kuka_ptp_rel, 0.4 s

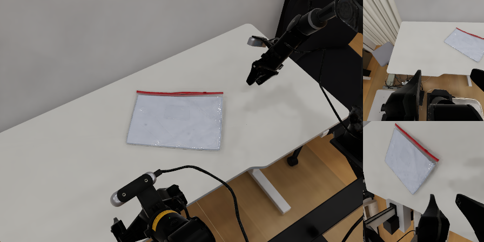R joints -8 115 -58 51 44 -49, 353 -242 150, 12 51 -85, 1 -86 -52, 47. L joints 4 1 -30 2 74 0, 83 325 348, 70 8 -71, 8 -100 -3, 100. Camera -210 408 1064, 49 -31 -81, -54 -84 0

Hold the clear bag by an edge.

R: PTP_REL {A1 -0.26, A2 12.34, A3 -8.92, A4 5.94, A5 3.94, A6 -2.37}
R: GRIP(46.8)
